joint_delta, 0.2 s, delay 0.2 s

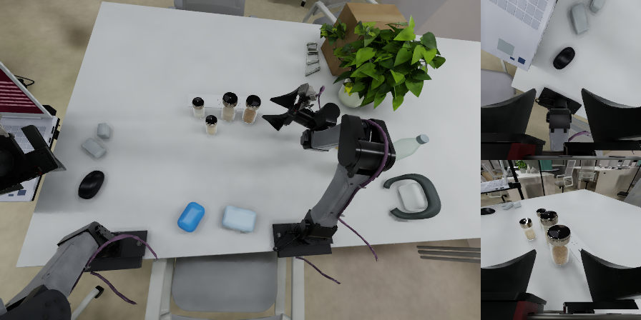R joints -8 122 51 81 -71 11, 443 -210 124, 45 89 6, 89 -45 -3, 86. L joints 29 60 69 -75 0 0, 163 402 213, 36 20 -91, 49 -87 0, 86. Camera 7 3 707, 36 -14 -92, -5 -99 14

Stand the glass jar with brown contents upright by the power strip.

R499495500500499502501 L500500500500500500501
